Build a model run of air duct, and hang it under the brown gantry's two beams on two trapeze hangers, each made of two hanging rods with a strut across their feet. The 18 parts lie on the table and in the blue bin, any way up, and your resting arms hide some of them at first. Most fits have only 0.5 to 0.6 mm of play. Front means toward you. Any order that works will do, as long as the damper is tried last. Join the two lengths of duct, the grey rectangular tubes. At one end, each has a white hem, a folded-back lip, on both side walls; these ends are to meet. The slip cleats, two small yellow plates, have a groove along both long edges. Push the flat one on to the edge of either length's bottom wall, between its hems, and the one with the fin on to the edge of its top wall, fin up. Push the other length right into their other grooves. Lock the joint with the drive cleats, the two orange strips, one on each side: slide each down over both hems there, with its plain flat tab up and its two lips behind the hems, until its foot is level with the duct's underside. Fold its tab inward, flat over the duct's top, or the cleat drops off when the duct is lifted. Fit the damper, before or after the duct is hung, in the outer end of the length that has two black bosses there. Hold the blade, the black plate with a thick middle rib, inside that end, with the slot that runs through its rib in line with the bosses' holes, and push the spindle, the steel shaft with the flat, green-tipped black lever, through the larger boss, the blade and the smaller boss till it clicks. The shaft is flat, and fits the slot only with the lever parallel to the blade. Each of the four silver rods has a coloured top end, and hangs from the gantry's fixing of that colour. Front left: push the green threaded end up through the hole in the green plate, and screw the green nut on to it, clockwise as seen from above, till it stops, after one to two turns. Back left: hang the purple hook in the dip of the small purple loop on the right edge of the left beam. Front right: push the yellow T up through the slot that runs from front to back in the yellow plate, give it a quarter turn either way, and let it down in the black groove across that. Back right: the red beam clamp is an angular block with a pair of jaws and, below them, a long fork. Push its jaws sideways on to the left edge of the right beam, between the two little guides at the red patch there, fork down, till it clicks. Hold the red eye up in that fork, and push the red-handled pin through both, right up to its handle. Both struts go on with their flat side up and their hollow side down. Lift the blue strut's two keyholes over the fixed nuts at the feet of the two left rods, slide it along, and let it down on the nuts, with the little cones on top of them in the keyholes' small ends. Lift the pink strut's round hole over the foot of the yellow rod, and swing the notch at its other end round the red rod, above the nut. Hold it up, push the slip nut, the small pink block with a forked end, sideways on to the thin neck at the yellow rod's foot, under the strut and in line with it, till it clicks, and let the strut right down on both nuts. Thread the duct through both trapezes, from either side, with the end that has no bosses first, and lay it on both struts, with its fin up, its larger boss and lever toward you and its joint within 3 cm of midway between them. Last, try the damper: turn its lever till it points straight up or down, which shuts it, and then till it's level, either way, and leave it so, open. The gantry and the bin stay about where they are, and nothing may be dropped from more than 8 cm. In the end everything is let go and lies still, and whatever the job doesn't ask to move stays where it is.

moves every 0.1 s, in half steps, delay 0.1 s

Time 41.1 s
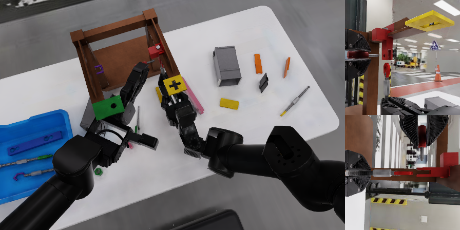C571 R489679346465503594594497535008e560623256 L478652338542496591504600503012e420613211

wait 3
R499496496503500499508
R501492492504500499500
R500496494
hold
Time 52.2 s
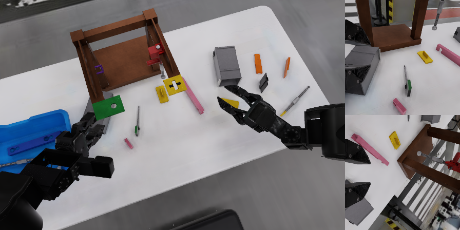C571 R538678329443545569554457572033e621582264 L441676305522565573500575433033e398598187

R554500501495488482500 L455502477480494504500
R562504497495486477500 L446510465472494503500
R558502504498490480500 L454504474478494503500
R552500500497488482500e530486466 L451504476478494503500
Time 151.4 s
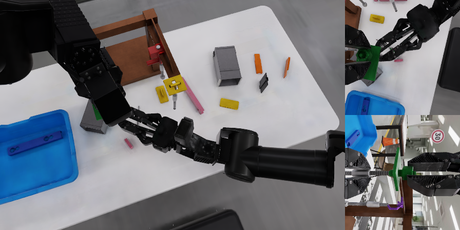C571 R459658303409500541541500591013e589622255 L461636303500600500413501452022e423546235

L501504503500520500490
L500500500500500500490
L500500500500500500490
hold
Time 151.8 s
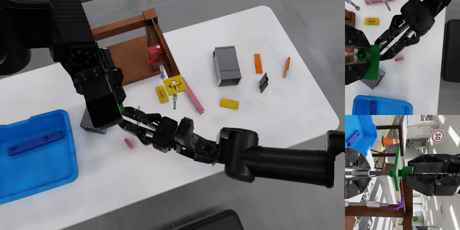C571 R459658303409500541541500591013e589622255 L461636303500600500408500462022e424547236

hold
hold
hold
L500502500500508500490
L500502500500516500490
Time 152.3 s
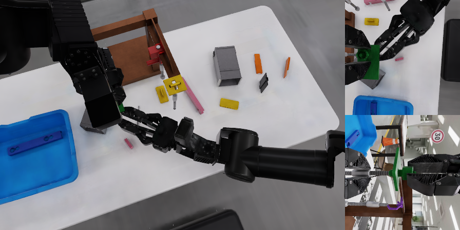C571 R459657303409500541541500591013e589622255 L461636303500600500407500464022e425547236

L500500500500500500490
L500500500500500500490
hold
hold
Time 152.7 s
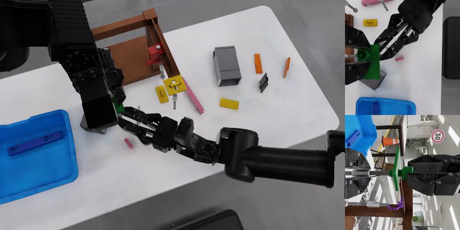C571 R459658303409500541541500591013e589622255 L461636303500600500405500468022e425548237

hold
hold
L500500500500500500514
L500500500500500500514
L500500500500500500512
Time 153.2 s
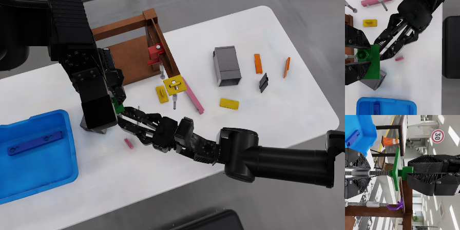C571 R459657303409500541541500591013e589622255 L461636303500600500405500468026e425548237

L500500500500500500505
hold
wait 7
R500504500
R500506500
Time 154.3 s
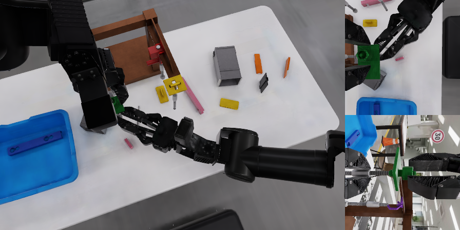C571 R459657304409500541541500591013e589622255 L461636303500600500405500468035e425548237

R502510501499500497490
R504512501
R504512501499500496490
R503512503
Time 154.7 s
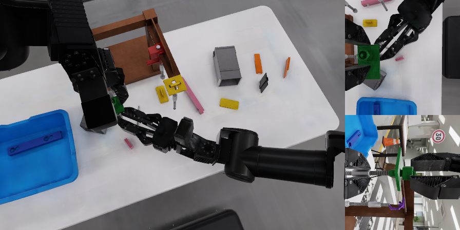C571 R459659303409501541541500591013e589622255 L461636303500600500405500468035e425548237

R501506503
R501504503
R501504503
R501504503
R501504503
R501504503
hold
R500500500
hold
R501500498
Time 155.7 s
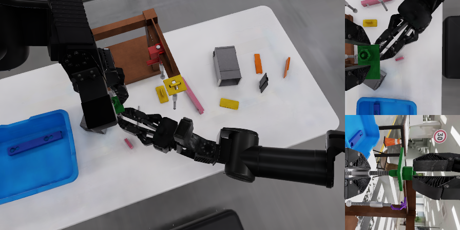C571 R459659303409501541541500591013e589622256 L461636303500600500405500468035e425548237

hold
hold
R501500498500500500514
R501500498500500500512
R501500498500498500510
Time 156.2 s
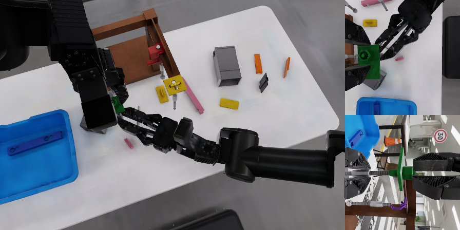C571 R459659304409502542542500591017e589622256 L461636303500600500405500468035e425548237

hold
hold
hold
hold
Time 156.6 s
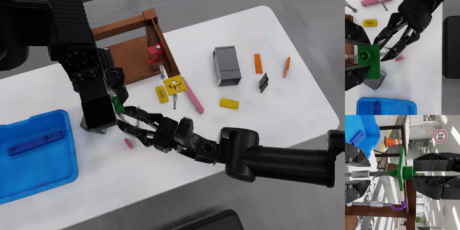C571 R459659303409502541541500591024e590622256 L461636303500600500405500468035e425548237

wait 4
R509500497 L500490500
R517500493 L500478500
R537500478 L496456501
R551500466501502498500 L493442502502498501500
R557504460497502489517 L466470501504484499511
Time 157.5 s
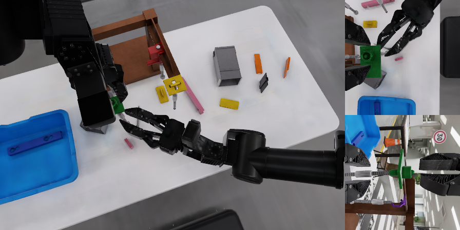C571 R465659301409502542542499591024e595620255 L461631302500600500405500468035e425546236

R554504452496500480517 L444506496504474499511
R530496468497500489513 L458514493502484501508
R521494469498500487505 L465520493503484499500e469516479
R530504466497502478500 L449530496503476499500e459522472
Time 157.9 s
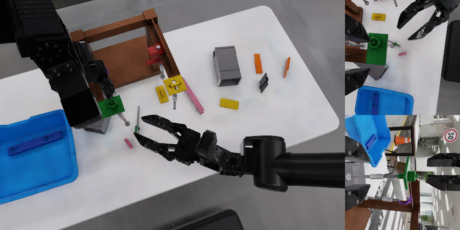C571 R474660295410512543543496590040e606614255 L453630302500600503410501456045e419545231

R533498463497500478500 L442538490501474498500
R532496460495500477500 L446538491503476499500
R536496461495502477500e538470493 L442540491503474499500
R531494462496500480500e532476492 L443540488501476498500
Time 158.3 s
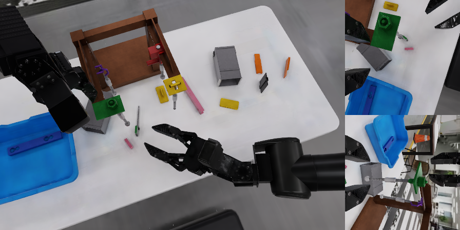C571 R482661288415530544543491590041e615607255 L442637301501600505420504440045e411548225

R533496463497500478500 L444538490503476499500
R535498463497502476500 L440540491503472499500
R531494464497502478500 L444540490501474498500
R531496462497500478500 L442540490501474498500
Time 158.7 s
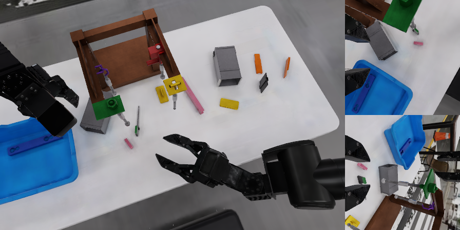C571 R490662281422545544543487589041e620602255 L430645300501600507433506426045e406552220

R535496463497500478500 L440540491503474499500e475530473
R532496466497502478500 L440538489503474499500e477530474
R529496469499502479500 L446538491503474497500
R529494469498500480500 L443538494503474497500
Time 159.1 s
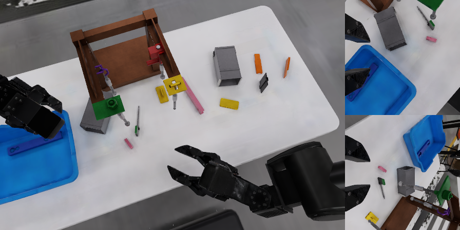C571 R498663274433560544542482589041e621598256 L418653298500600510448509415045e402557215

R526494471497500482500 L440540489501474498500
R517494480500500487500 L440540489503472499500
R509494486501500492500 L440540491503472499500
R508496490500500494500 L447538489501474498500
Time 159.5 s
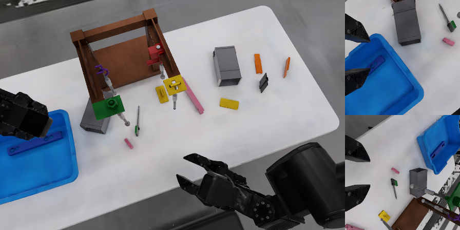C571 R504663268441568543540479589041e620598257 L406660297500599512465512407045e400561212

R502496494 L447540489503472499500
L443544488503468499500
L454536487501476498500
L455536489503474499500
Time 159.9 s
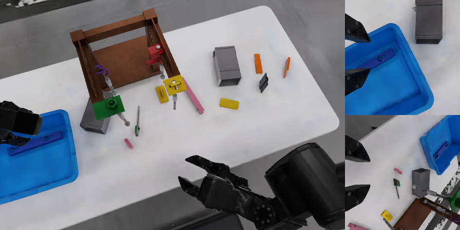C571 R504663268442570543540478589041e620598258 L396668296498599514484514402045e398565210

L449542490505466497500
L466532489501476498500e497528491
L470530488501478498500e498528493
L469534492503472497500
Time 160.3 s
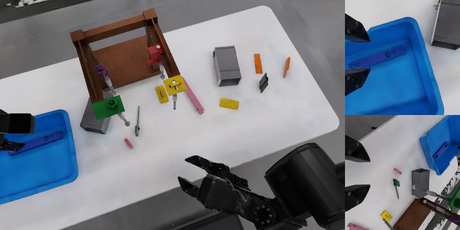C571 R504663267442569543539478589041e620598258 L388675294497599516503516401045e398570209

L466532487503476499500
L475524492502480501500
L479522493501482498500
L481520494501486498500
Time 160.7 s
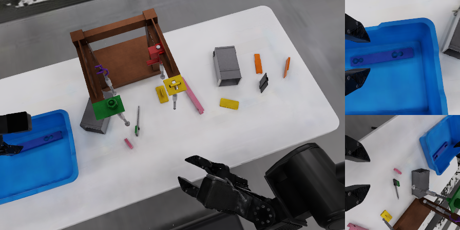C571 R504663267442569543539478589041e620598258 L382681293495598517519518404045e398573209

L482516496502488501500
L489512496500490500500
L493510496501492498500
L490510497501492498500
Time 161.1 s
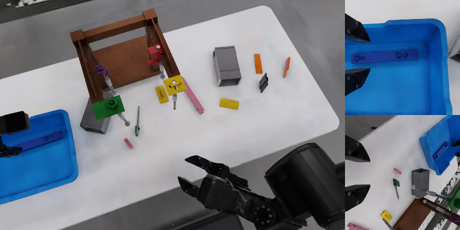C571 R504663267442569543539478589041e620598258 L379684292494598518527518405045e399575209

L489510496500490500500
L489510496500490500500
L494508498
L494504498
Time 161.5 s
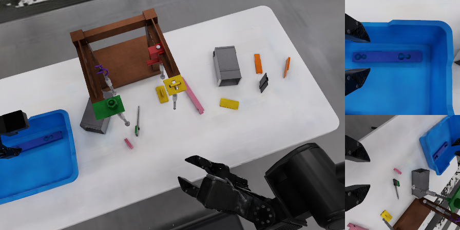C571 R504663267442569543539478589041e620598258 L377686291494598517532519407045e399577209

hold
hold
hold
L502508501
L501518503
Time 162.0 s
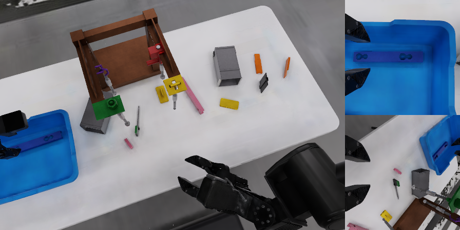C571 R504663267442569543539478589041e620598258 L377686291494598517533519407045e399578210

L501538504
L499552504
L498538499
L494532498
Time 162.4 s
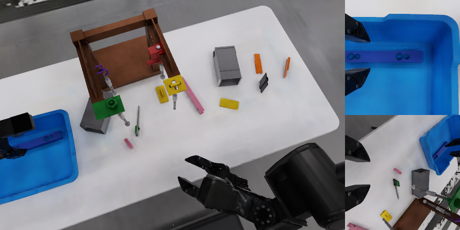C571 R504663267442569543539478589041e620598258 L377694292494598517533518407045e402582213

L496532505502498501500
L497534501
L498522499
L496516501
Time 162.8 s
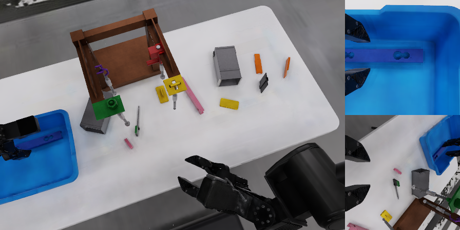C571 R504663267442569543539478589041e620598258 L377700293494598518533519408045e406587216

L497516503
L497516501
L498514499
L497514501
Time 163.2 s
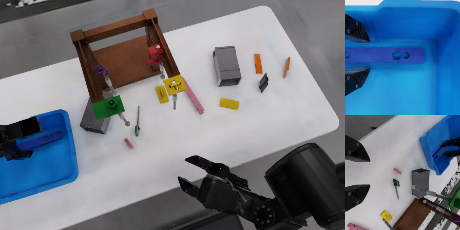C571 R504663267442569543539478589041e620598258 L377703294494598518533519408045e408590218

L499514502
L497512501
L498506499500500500460
L499502497500500500460
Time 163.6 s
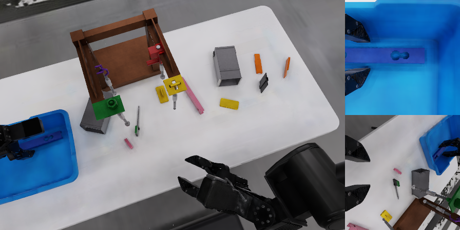C571 R504663267442569543539478589041e620598258 L377705294493598518533519408040e411592219

L499500497500500500465
L498500499500500500474
L498500499500500500474
L499500497500500500474
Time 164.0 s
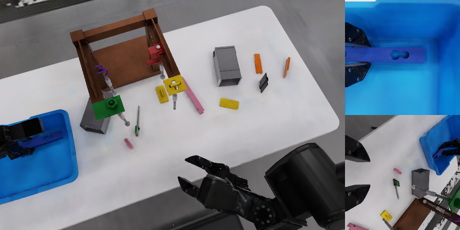C571 R504663267442569543539478589041e620598258 L377705294494598518533519408027e411593219

hold
hold
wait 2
L498490499
L498480499
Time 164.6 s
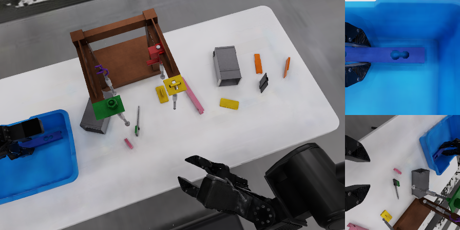C571 R504663267442569543539478589041e620598258 L377705294494598518533519408027e410592218

L499454502
L501434503
L503424505
L504424506
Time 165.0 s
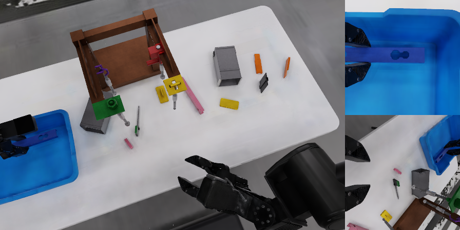C571 R504663267442569543539478589041e620598258 L376696293494598518534519408027e404585215

L503452505
L503450505
L504438499
L500452506
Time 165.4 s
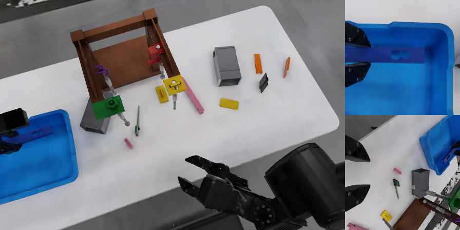C571 R504663267442569543539478589041e620598258 L377684293494598518533519408027e400577211

L531474502501508498490
L557480493499514496490
L551482498501512496490e489494477
L549490497501512496490e492502480
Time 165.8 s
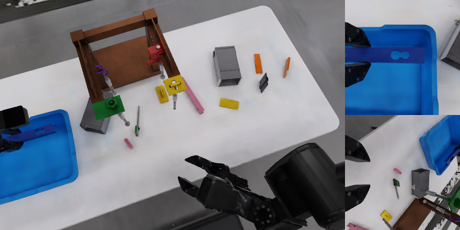C571 R504663267442569543539478589041e620598258 L384678293496598518528518406027e397573207

L566498492502514494490
L576500491502516494490
L547498497501510496490
L545496498501510496490
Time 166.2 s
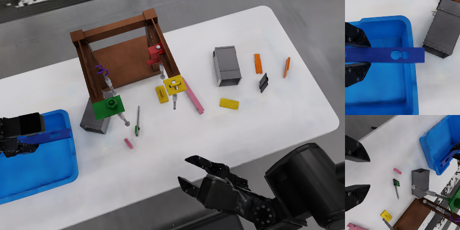C571 R504663267442569543539478589041e620598258 L396678291502598519520518404027e396573204

L558496496501514496490
L573496495501516496490
L545496498501510496490
L546496496501510496490
